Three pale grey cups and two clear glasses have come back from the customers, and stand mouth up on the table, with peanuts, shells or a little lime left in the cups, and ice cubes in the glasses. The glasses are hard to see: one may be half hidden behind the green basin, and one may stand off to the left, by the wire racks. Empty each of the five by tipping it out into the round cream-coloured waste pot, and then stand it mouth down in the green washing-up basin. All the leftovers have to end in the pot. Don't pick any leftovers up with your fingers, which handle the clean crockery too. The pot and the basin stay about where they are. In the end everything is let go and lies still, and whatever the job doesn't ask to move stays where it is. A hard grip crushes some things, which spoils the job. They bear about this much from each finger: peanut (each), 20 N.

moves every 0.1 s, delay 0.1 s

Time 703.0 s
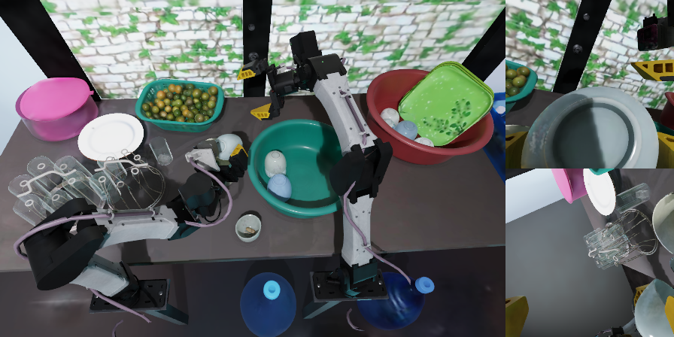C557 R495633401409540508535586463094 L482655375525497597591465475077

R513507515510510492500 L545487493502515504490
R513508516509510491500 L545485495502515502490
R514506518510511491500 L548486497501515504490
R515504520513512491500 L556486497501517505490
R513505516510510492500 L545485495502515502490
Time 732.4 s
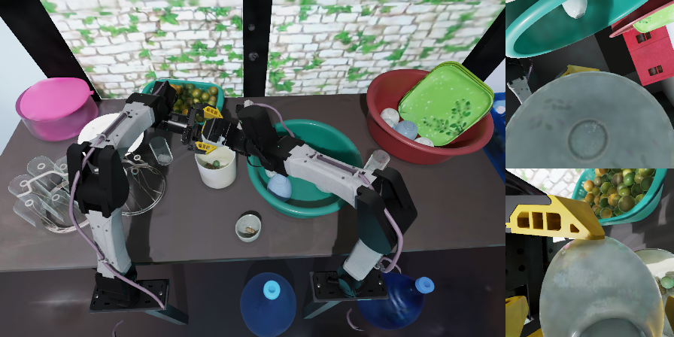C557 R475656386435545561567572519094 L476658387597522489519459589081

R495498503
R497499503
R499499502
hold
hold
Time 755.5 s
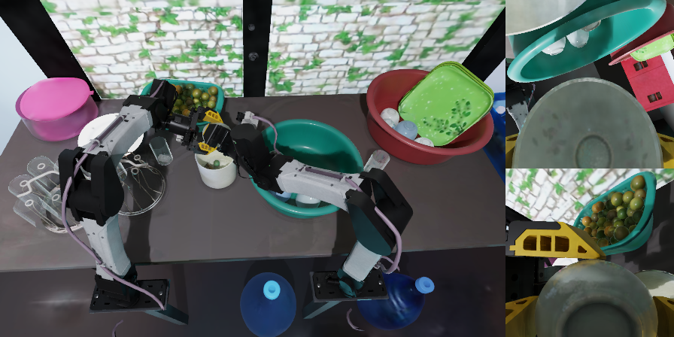C557 R475658387447530579567572518073 L475661387592539498519460590072

R498498498500498501460
R498497498500498501460
R498498498 L494498500500500500523
R498498498 L489496500500500500523
R498498498 L477490500501501500519
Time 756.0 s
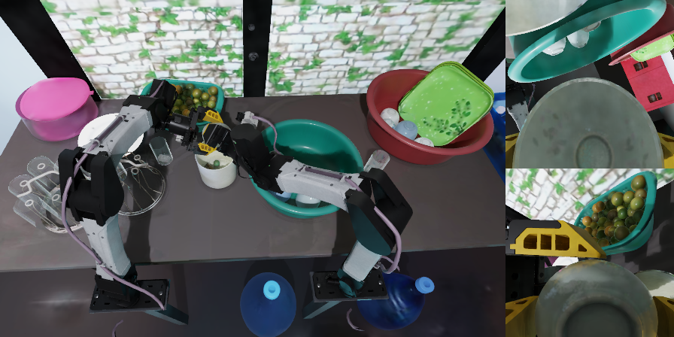C557 R475658387446530578567572518073 L475661386592539497519461590083

R500498499 L465482504503500499500
R501498500 L469483510507500498500
R501498501 L472491511509501503500
R501498501 L473498508507501509500
R510496494 L470501509509500516500
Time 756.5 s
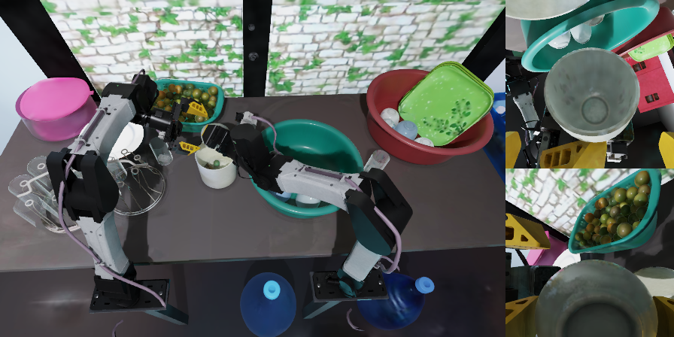C557 R474658386445530577566572519073 L463654384591541498519463591093

R520493488500501499490 L468504511511498521500
R534493487499501496490 L470509511510498525500
R543492490498502494490 L472512509508497528500
R547495498497502491490 L474512509508497528482
R552501505497502488490 L475513508507496527482
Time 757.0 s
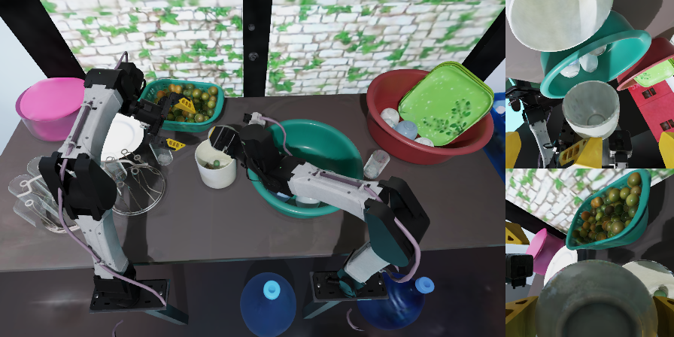C557 R482655382446534577569571517073 L454652386578562506527458587088

R542504505498501489490 L481509505505497522491
R539503506498500489490 L483505503506497521500
R541506507497500487490 L486501502507497521500
R541503509497500487490 L489500501506498520500
R541495511499500487490 L489500502507497520500
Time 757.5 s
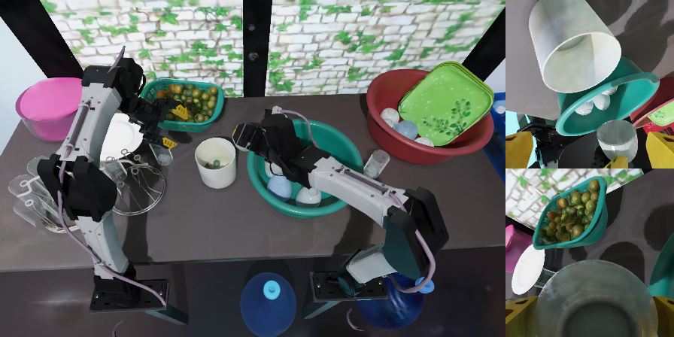C557 R499658385455549575580560509073 L447657388559580512535461585075

R541489513500500488490 L489501504507497521500
R540486514501499488490 L489501504506497521500
R542488515501499487490 L489503503506496521500
R542490515500499486490 L488503505506496521500
R541493515499499486490 L487502503506496521500
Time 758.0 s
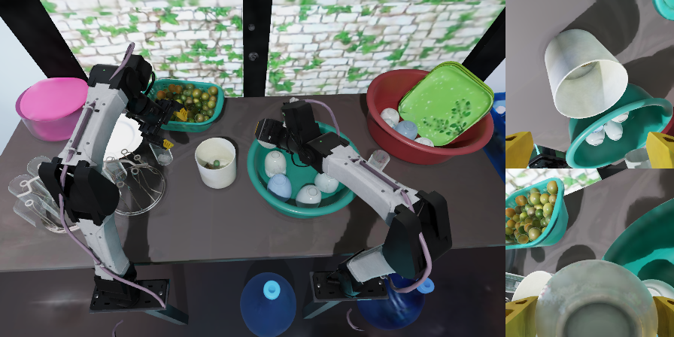C557 R516660390467561572589545503073 L444658388540590519542464583075

R541497517498499485490 L487505502506496522500
R541504518496499484490 L487507503506496523500
R538509517495499484490 L487508502505495522500
R539512517494498484490 L486508503505495522500
R541512517493498484490 L485508504505495524500
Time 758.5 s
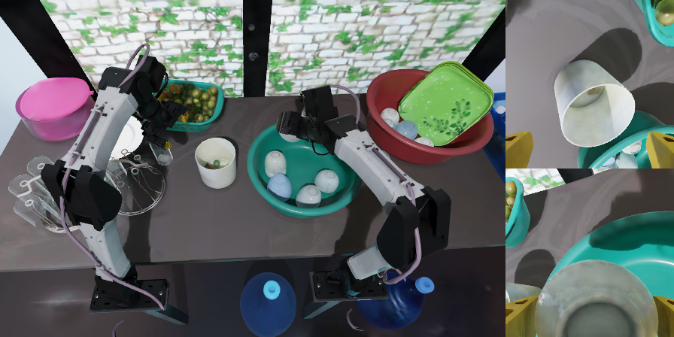C557 R532659396479570568596529499073 L442661389518595526549468581075

R536510515494499486490 L486506503505495521500
R535513514493499486490 L485507504506495524500
R537516513492499485490 L483509504507494526500
R530513511494499488490 L486505503505495521500
R528517508493499488490 L484504503506495523500
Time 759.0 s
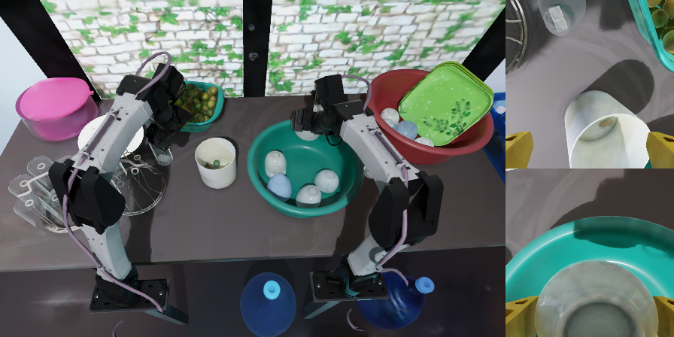C557 R545664401490579560599514498073 L440665391494594532554476581075

R527520505491500488490 L483505506507495526500
R524527501489500489490 L483510506507495529500
R519533496488501491490 L482511507508494531500
R514524496491501494490 L479514508508494532500
R512515497495501495490 L478516509508494533500
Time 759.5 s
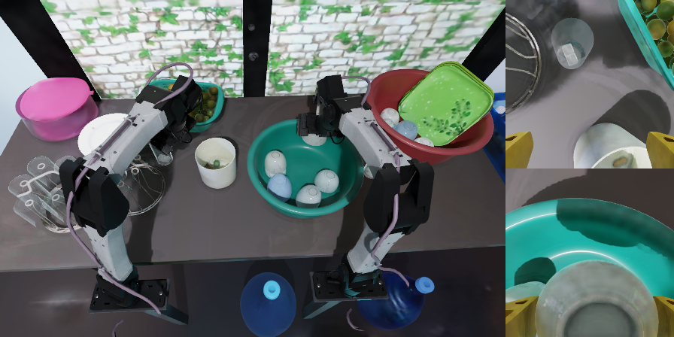C557 R550672402497586550600505499073 L437668392469586540557483580075

R511509498497501496490 L477518510507494533500
R511508498497501496490 L478521511506494534500
R511508498497502496490 L478524511505494531500
R511508498497502496490 L479523510504495527500
R510507498497501497490 L482517508503496522500
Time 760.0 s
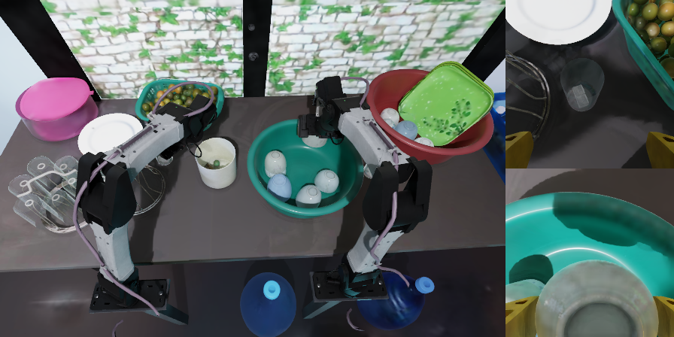C557 R551674401498587549600503499073 L431675396442567546557493582075

R507505498 L484514506501497516500
R503503499 L486513506500498512500
R501502499 L488514505499499510500
L488515504497500509500
L487516503496499509500
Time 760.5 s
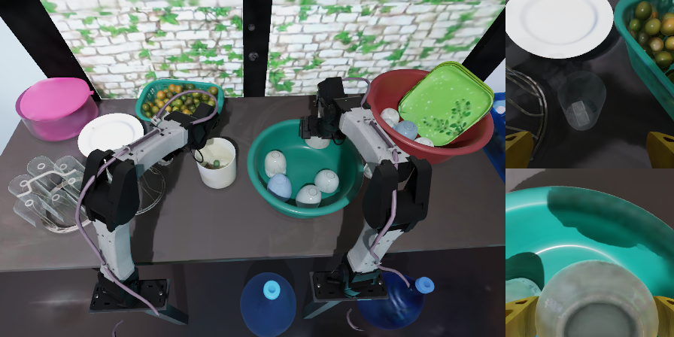C557 R553675401500588547600501498073 L429679398436559548556494582075

L486515503496499508500
L486515504497499508500
L487515503496499508500
L488512501496499508500
L489511501496498508500
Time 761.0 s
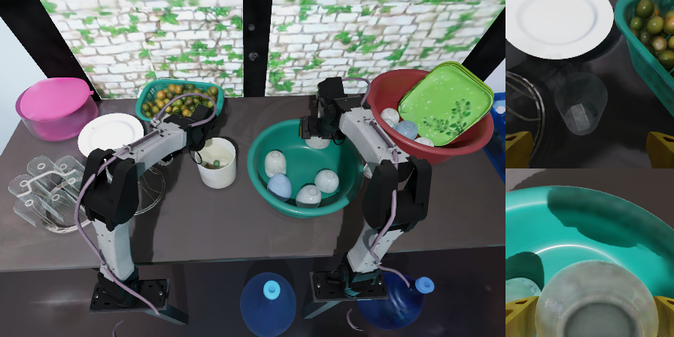C557 R553675401500588547600501498073 L427681399436559549557494582075

L490510501496498508500
L490509501497498507500
L491508501497498507500
L490507501497498507500
L492506501497499506500
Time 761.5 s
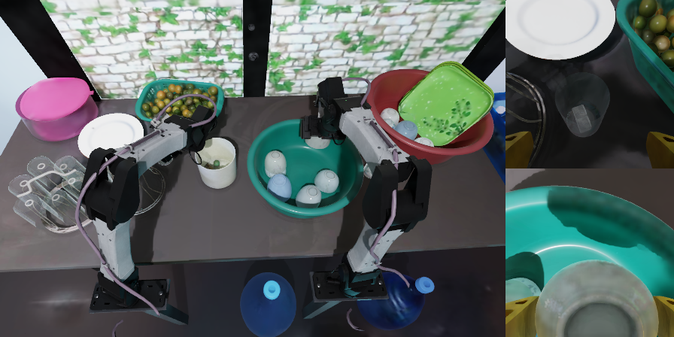C557 R553675401500588547600501498073 L426683400434558548556497583075

L495502500499499504500
L498499500
hold
hold
hold
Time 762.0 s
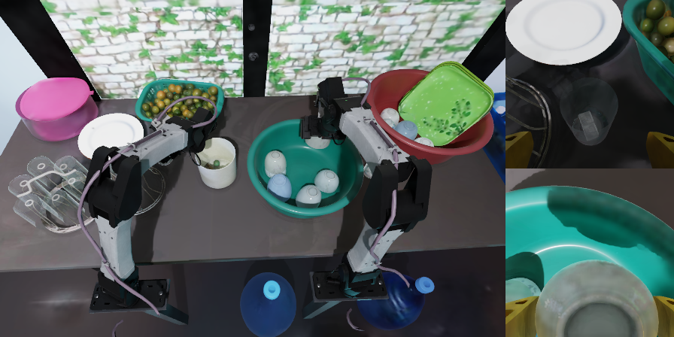C557 R553675401501588547600501498073 L424684400431556546556500583075

hold
R500516500 L496508503
R500531501500499500490 L491516505
R500532500 L489519504
R500534500 L487522503496501501500
R500536502501498500490 L488522505497501500500
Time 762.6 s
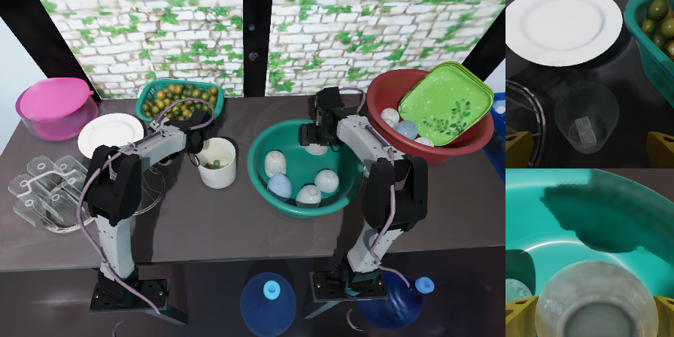C557 R553684401501588547600500498073 L422687402431555547555498584075

R500533501 L490520504497501500500
R500533499 L491519503497501500500
R499528501 L493518503497502499500
R498525502 L494516502497502499500
R498518501 L496513500497502499500
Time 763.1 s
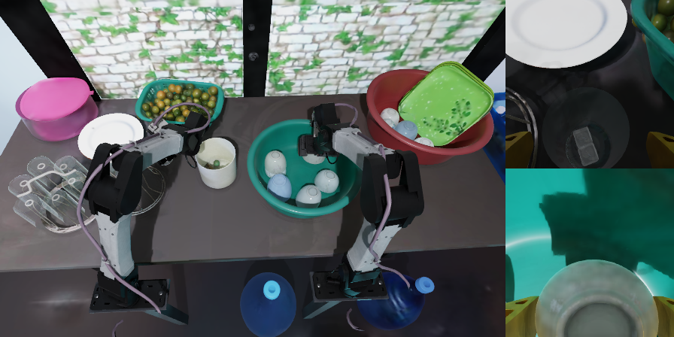C557 R554698401501588547600500499073 L418692404430554546555499584075

R498514501 L497513501497501499500
R498511503 L498513501498501498500
R498511502 L497512502
R498511501 L497511501
R498510501 L498510501
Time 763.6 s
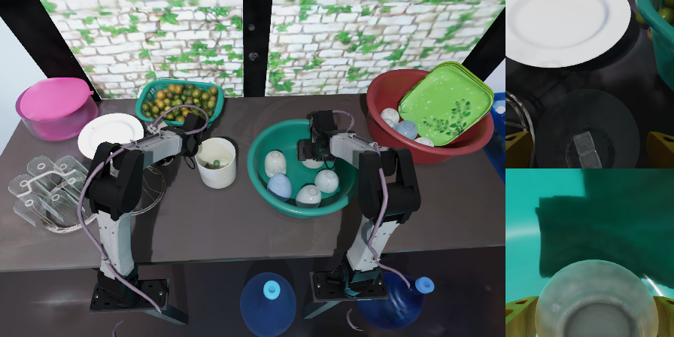C557 R554704401501588547600500499073 L416695405430554546555500584075

R498508503 L498511501
R498509502 L498512501
R498508502 L498512501
R498506501 L499510500
R498503502 L500508499
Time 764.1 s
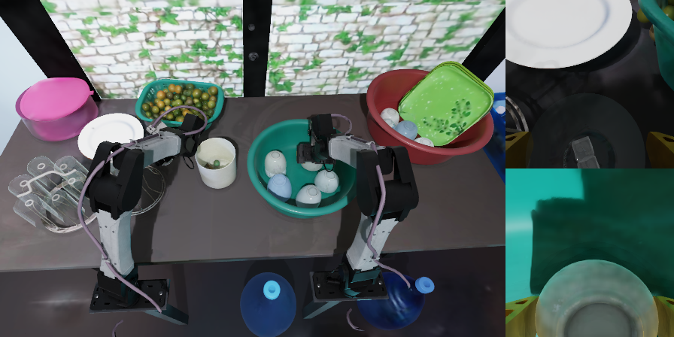C557 R554708401501589546600500499073 L415697406430554546555500584075

R498501503 L500507499
R498501503 L500507499
R498501502 L500507499
R498501502 L501505499
R498501501 L501502500
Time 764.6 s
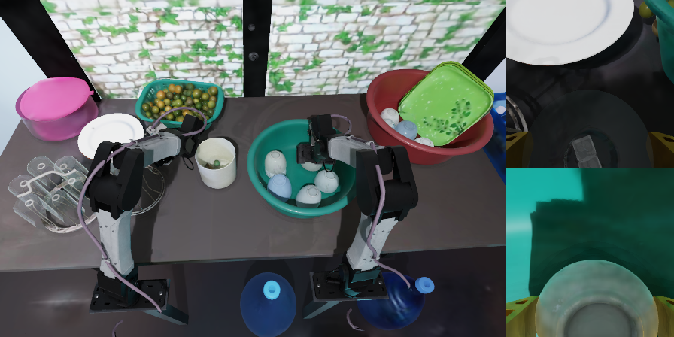C557 R554708401501588547600500499073 L415698406430555546555501583075

hold
hold
hold
hold
hold
R499501500499499501518 L500499500500500500460
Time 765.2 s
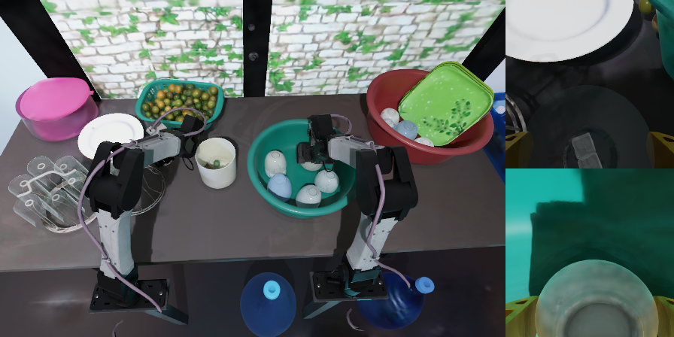C557 R554708401501588547600500499073 L415699406431556546556501583075

R499501500499499501518 L500500500500500500460
R499500500500499501515 L500499500500500500460
R501498501 L500499500500500500460
R502497501 L500500500500500500460
R502498501
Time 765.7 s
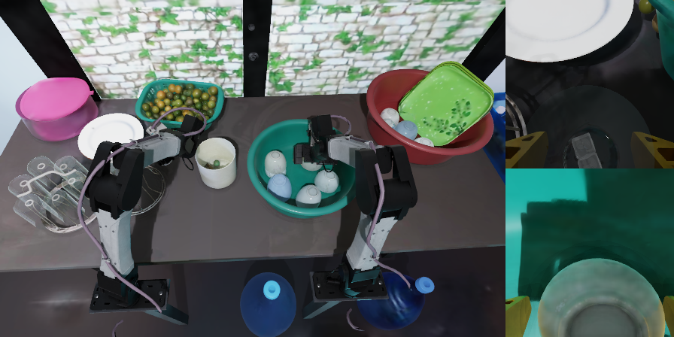C557 R553709401499588547600501500090 L415699406431556546556501583055

R500474509505500500500 L502478505505500499490
R498450516510500501500 L503456511510500497490
R498436516510500501500 L508441513513501493490
R498427515511501502500 L512427515517502489490
R499443511510501501500 L509431514518501491490
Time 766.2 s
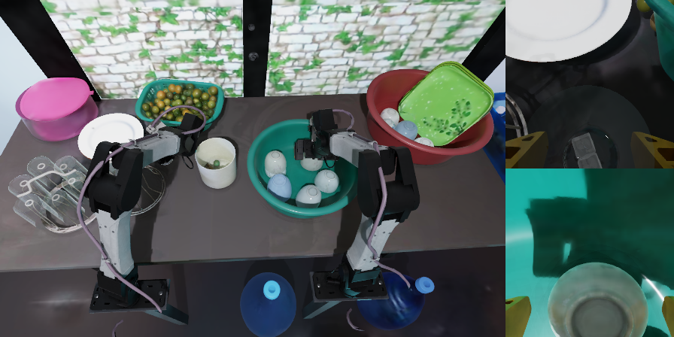C557 R553701403499588548600501500090 L416696406433559546557499582055

R499450507508501501500 L512431511519501488490
R500451501505500500500 L514436508517502485490
R493440498504501504500 L520436508518504480490
R486428498505501508500 L523432510519504477490
R480429496506502512500 L524435509518504477490
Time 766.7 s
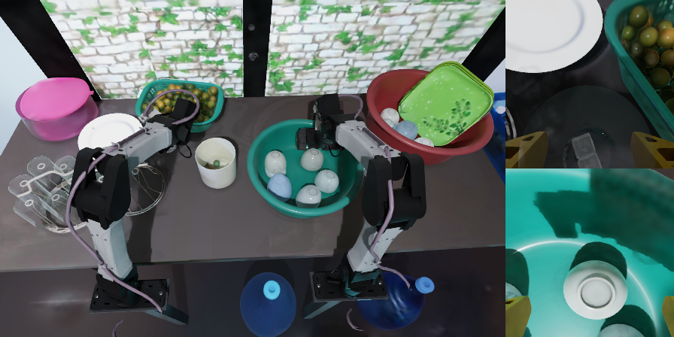C557 R553686401499588547600501500090 L421683408445563555558481579055

R476435494505503515500 L523440508517504477490
R473444490502503515500 L521448506515503479490
R469447488501503516500 L521451505513503480490
R467447487501503518500 L522450505512503480490
R466447485501503519500 L523447505512503479490
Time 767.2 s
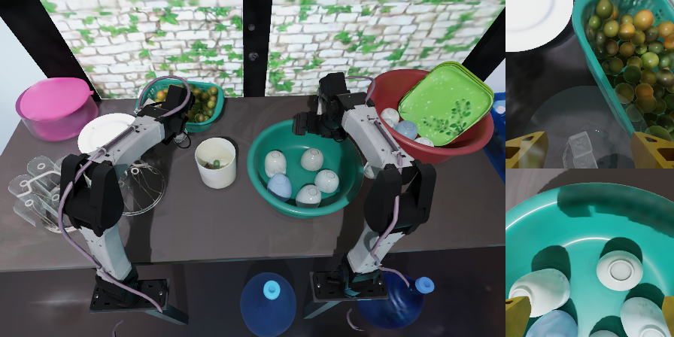C557 R547669398488589545599516496090 L429674410463569562554462575055

R473457489502502515500 L517449504512502483490
R472457488502502515500 L519449503512502483490
R470455484500502516500 L521450501510502482490
R465451482499503518500 L525449500510503480490
R472459486501502515500 L521451501511502483490
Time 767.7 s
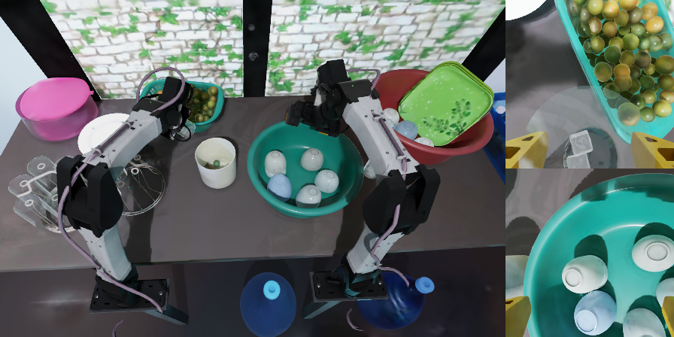C557 R538657394474587542594532492090 L435670411478574563549452573055

R471462485500502515500 L524454498509503483490
R470462482498502516500 L528454495507503482490
R464455480497503519500 L534451495507504480490
R461456479496503520500 L540453493506504478490
R460460479495503521500 L546458489504506477490
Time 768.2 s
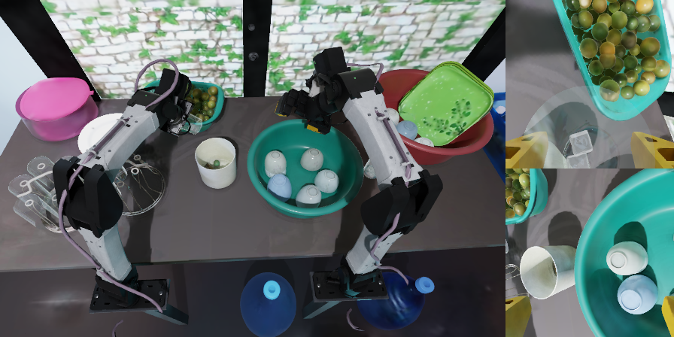C557 R527645389460582540587548488090 L441665409491578562541446574055

R463466480495503519500 L547463488503506478490
R463469480494503518500 L550467485501506478490
R462469480494502518500 L553469483499506477490
R467471483495502516500 L548472484499506479490
R470477487496502514500 L548475484497506480490
